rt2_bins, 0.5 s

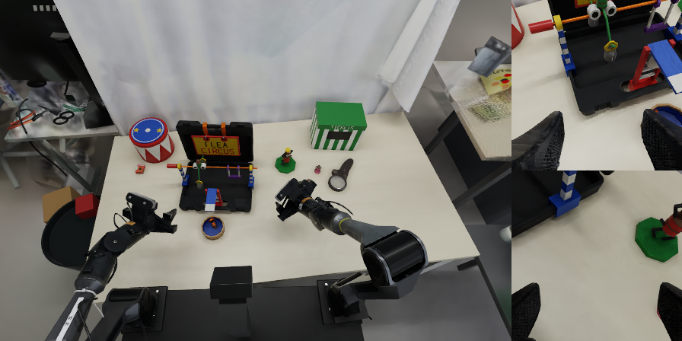R 321 -167 114, 67 29 -69, 62 -72 30, 89. L 245 233 194, 71 -29 -64, -37 -93 0, 60. Camera -112 -33 950, 54 -3 -84, -5 -100 0

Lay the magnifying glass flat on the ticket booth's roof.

0 139 82 116 139 123 95 23 128 128 128 128 128 128 98
